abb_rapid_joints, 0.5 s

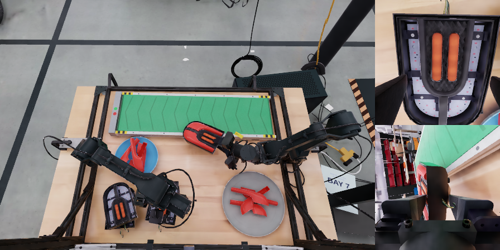R joints 12 82 20 29 36 -70, 35 -119 103, 44 80 -41, -20 -35 -91, 41. L joints -28 124 115 -81 6 70, -219 101 134, -10 4 -99, 15 99 3, 79. Camera -299 3 1034, 41 1 -91, 1 -100 0
T_ROB_R: MoveAbsJ [11.7,81.5,20.1,29.0,35.5,-69.8], vmax, fine, tool0;
T_ROB_R: g_MoveTo 40.9;
T_ROB_L: MoveAbsJ [-28.2,123.7,115.4,-80.8,6.1,70.2], vmax, fine, tool0;
T_ROB_L: g_MoveTo 79.0;

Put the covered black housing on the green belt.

T_ROB_R: MoveAbsJ [17.1,77.0,21.6,4.8,56.1,-45.6], vmax, fine, tool0;
T_ROB_R: g_MoveTo 0.0;
T_ROB_L: g_MoveTo 79.8;
